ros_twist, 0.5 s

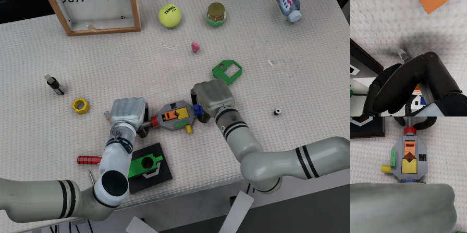R 408 -63 13, -4 49 -87, 100 7 0, 27, tips -16 97 110, -32 121 134, -29 87 77, -41 86 60, -60 81 54. L 398 82 12, -20 -50 -84, 97 -21 -10, 19, tips 15 96 108, 41 112 136, 36 84 80, 49 85 63, 64 81 53. Camera 154 62 770, 31 -8 -95, -22 -98 0

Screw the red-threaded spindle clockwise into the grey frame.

right_twist: {linear: {x: -0.001, y: 0.000, z: 0.000}, angular: {x: 0.00, y: 0.00, z: 0.00}}
right_gripper: {position: 0.000}
right_thumb: {thumb_x: 0.000, thumb_y: 0.000, thumb_z: 0.000}
right_index: {index_x: 0.000, index_y: 0.000, index_z: 0.000}
right_middle: {middle_x: 0.000, middle_y: 0.000, middle_z: 0.000}
right_ring: {ring_x: 0.000, ring_y: 0.000, ring_z: 0.000}
right_little: {little_x: 0.000, little_y: 0.000, little_z: 0.000}
left_twist: {linear: {x: -0.002, y: 0.000, z: -0.003}, angular: {x: -0.04, y: 0.34, z: -0.11}}
left_gripper: {position: 0.013}
left_thumb: {thumb_x: 0.000, thumb_y: 0.000, thumb_z: 0.000}
left_index: {index_x: 0.000, index_y: 0.000, index_z: 0.000}
left_middle: {middle_x: 0.000, middle_y: 0.000, middle_z: 0.000}
left_ring: {ring_x: 0.000, ring_y: 0.000, ring_z: 0.000}
left_little: {little_x: 0.000, little_y: 0.000, little_z: 0.000}
